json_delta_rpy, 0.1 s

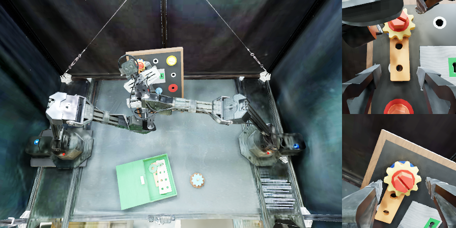R 276 105 292, 94 20 -26, 29 -88 38, 58. L 246 103 222, 99 13 8, 13 -99 -1, 48. Camera -286 -20 962, 44 -1 -90, -1 -100 0

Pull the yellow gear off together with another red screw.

{"right": {"position": {"x": 0.9, "y": 0.2, "z": -0.7}, "grip": 1.00}}
